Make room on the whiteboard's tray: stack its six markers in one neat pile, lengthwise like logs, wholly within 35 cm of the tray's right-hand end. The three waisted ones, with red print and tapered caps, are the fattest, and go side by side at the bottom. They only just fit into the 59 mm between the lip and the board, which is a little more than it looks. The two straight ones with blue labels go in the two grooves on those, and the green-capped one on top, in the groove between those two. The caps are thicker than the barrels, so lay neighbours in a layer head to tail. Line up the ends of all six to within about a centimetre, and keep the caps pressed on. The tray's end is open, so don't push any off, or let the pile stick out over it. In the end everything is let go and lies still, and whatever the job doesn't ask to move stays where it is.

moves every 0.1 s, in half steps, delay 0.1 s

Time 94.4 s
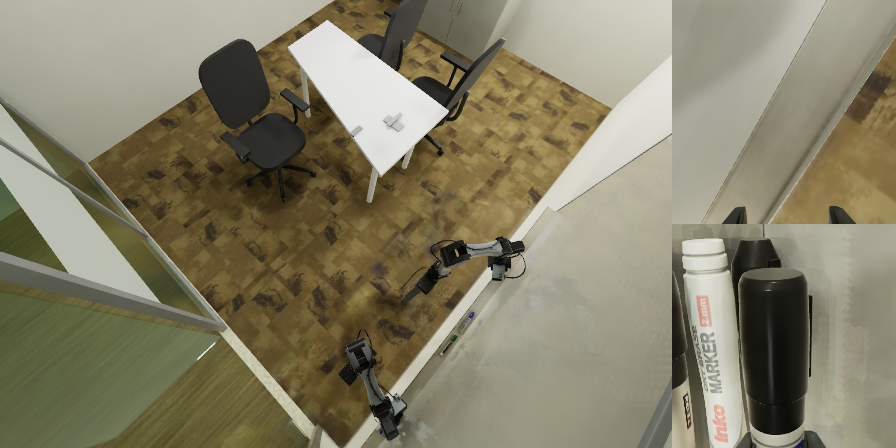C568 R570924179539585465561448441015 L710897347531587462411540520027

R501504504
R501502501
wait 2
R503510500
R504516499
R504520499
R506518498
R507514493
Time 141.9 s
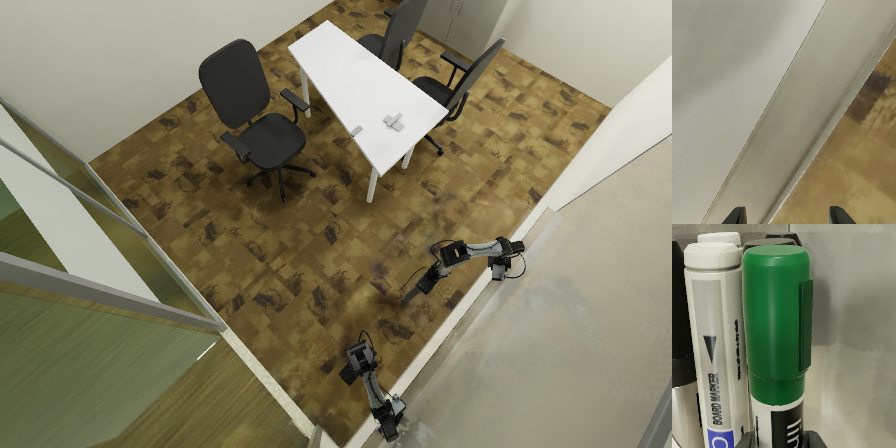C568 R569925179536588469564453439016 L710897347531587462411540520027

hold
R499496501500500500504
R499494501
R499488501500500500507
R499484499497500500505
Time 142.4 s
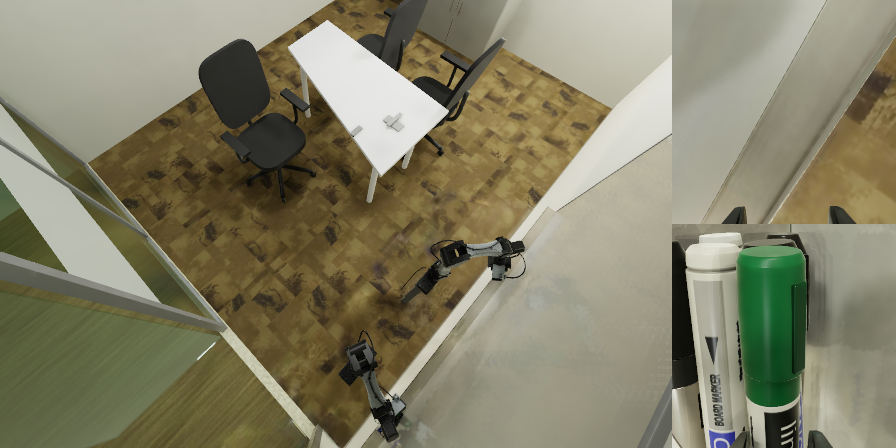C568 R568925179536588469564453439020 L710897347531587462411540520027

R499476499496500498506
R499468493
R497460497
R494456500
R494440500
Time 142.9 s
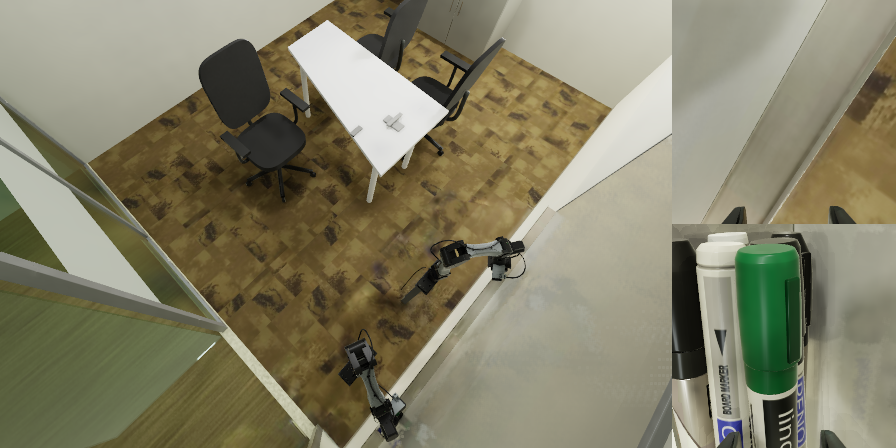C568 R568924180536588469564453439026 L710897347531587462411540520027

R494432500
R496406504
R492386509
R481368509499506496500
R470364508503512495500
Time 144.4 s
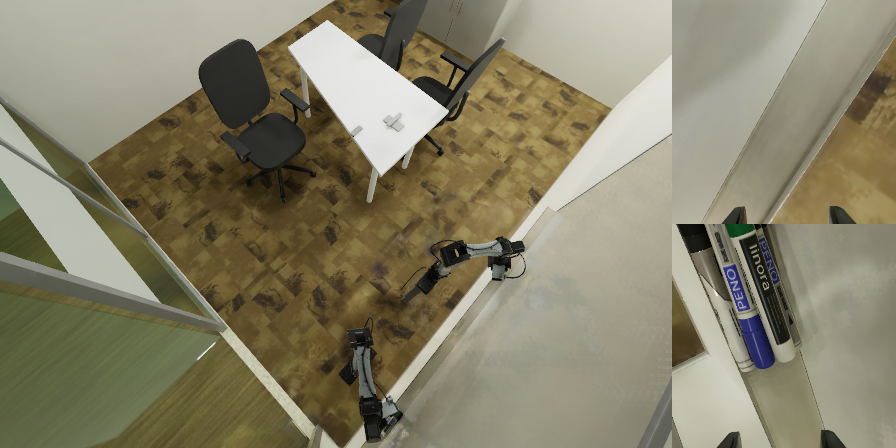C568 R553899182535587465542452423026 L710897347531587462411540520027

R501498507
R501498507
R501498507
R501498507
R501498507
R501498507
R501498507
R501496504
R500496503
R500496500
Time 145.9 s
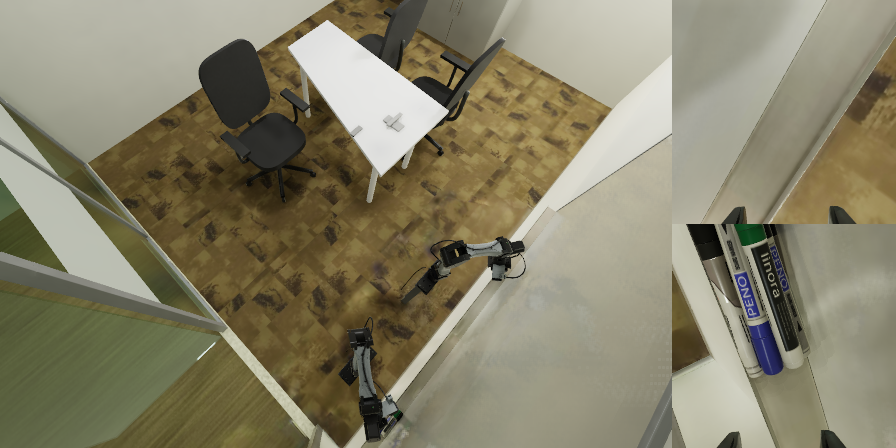C568 R553899183536588467543453423026 L710897347531587462411540520027

R501494499
R501494499
R501494499
R501494499
R501494499
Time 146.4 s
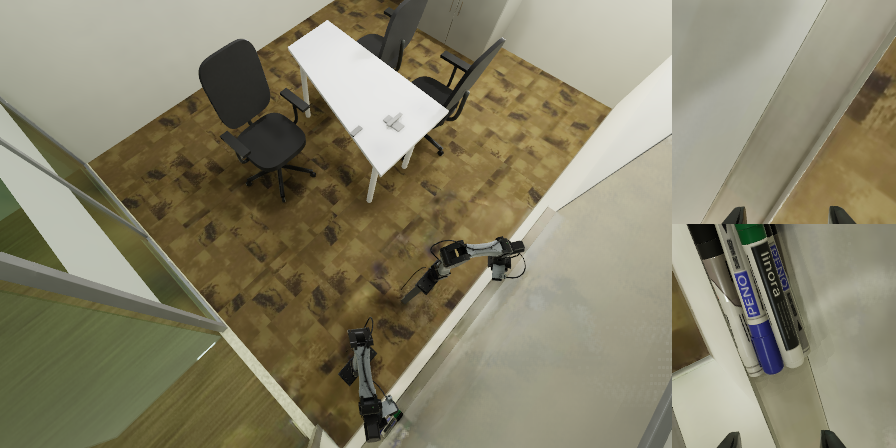C568 R553899183536588467543453423026 L710897347531587462411540520027

R500494497
R500494497
R500494497
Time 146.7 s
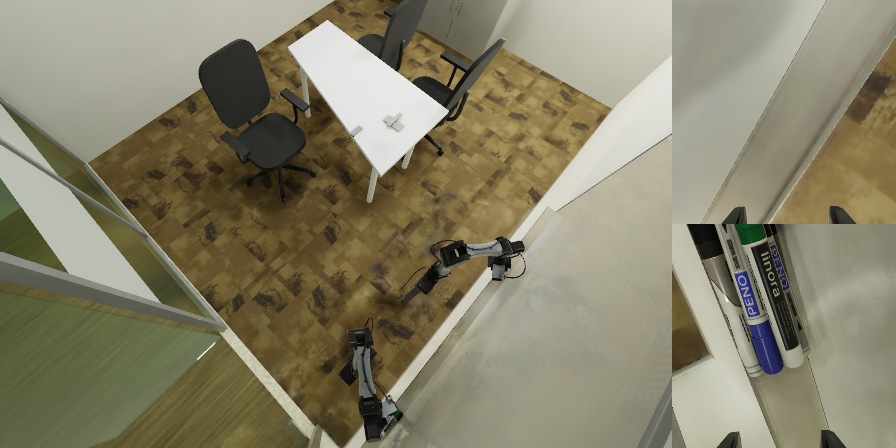C568 R553899183536587467543453423026 L710897347531587462411540520027

R500494497
R500494497
R500494497
R501494499
R501494499
R500494497
done
